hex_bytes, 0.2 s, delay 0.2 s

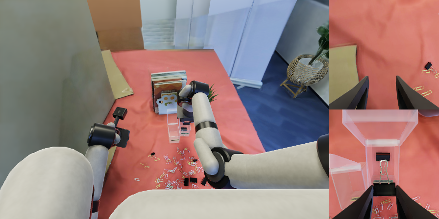R 104 585 498, 0 97 23, 100 1 -3, 28. L -173 569 394, 15 84 53, 97 -1 -26, 35. Base. Camera 693, 0 71 70, 100 0 0

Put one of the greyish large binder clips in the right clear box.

8177C382A822811807CD58008008008008008009E6800800800
